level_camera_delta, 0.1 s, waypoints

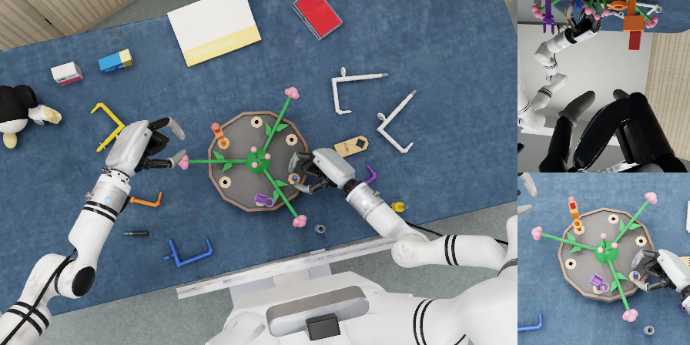R 88 934 80, -92 25 -32, -33 1 94, 27, tips -21 101 116, -37 125 138, -30 83 79, -44 83 63, -60 81 54. L -150 756 131, 97 21 10, -12 6 99, 22, tips 17 98 119, 42 119 139, 32 81 77, 43 81 61, 56 86 48. Camera 1008, 0 99 10, 100 0 0

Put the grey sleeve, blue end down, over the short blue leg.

R514482503500500500507t500500499i500499500 L501500500500500500505t500501499i500499500
